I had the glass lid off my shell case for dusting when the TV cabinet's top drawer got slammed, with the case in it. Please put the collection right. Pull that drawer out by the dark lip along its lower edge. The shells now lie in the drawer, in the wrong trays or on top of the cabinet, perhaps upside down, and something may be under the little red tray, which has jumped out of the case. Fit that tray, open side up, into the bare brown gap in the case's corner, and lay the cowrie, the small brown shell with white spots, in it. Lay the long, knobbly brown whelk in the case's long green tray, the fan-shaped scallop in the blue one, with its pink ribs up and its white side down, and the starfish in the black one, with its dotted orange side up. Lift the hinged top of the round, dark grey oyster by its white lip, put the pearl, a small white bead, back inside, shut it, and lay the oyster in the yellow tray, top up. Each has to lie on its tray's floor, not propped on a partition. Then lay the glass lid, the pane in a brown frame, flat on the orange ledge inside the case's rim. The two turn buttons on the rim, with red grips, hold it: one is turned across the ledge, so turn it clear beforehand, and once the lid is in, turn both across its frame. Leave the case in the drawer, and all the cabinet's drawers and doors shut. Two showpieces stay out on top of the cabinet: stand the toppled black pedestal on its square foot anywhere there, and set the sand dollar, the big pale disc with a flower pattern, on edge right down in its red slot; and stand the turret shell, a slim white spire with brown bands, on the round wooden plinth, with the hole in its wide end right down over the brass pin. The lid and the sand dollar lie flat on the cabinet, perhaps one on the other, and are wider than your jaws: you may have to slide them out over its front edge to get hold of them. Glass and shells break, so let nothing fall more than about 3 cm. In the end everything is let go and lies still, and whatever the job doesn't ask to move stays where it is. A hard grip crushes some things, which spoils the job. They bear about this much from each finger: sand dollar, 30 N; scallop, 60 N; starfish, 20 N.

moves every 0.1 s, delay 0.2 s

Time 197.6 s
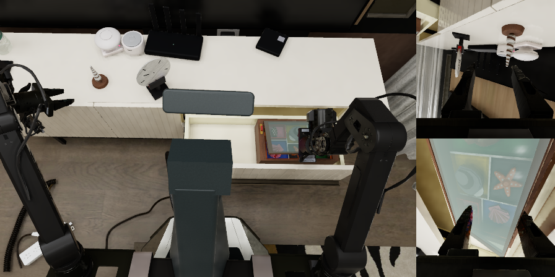C570 R578736332500595531502531405060 L393704361562560551430513570049

R502501493
R502501491
R502501490
R502501490
R502500491
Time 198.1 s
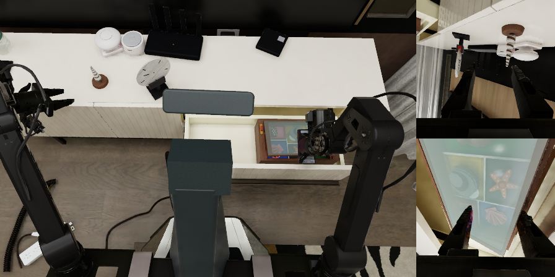C570 R578737331500596529502529404060 L393704361562560551430513570049

R502500490
R502501490
R502501492
R502501492
R502501492
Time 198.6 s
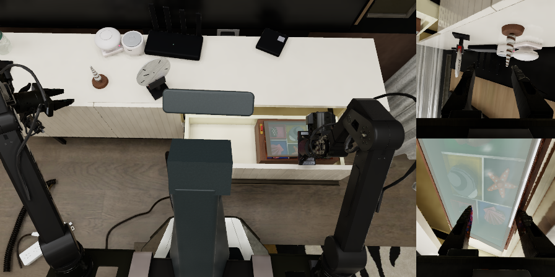C570 R578737331500595531502531405060 L393704361562560551430513570049

R502501492
R502501492
R502501492
R502502493
R501502494
R501502495
hold
